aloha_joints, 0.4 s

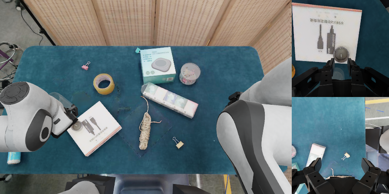R joints -1 -41 1 -155 0 112 46, 321 -250 302, -3 -2 -100, -100 1 3, 85. L joints 0 -24 21 -171 15 147 89, 298 339 129, 0 0 -100, -80 60 0, 28. Camera 173 1 840, 36 4 -93, 11 -99 0
[0.002, -0.420, 0.362, -2.986, 0.262, 2.573, 1.550, 0.33, -0.018, -0.712, 0.018, -2.698, -0.004, 1.955, 0.801, 1.00]

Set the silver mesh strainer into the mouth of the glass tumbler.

[-0.004, -0.346, 0.373, -2.990, 0.259, 2.651, 1.555, 0.34, -0.018, -0.712, 0.018, -2.698, -0.004, 1.955, 0.801, 1.00]
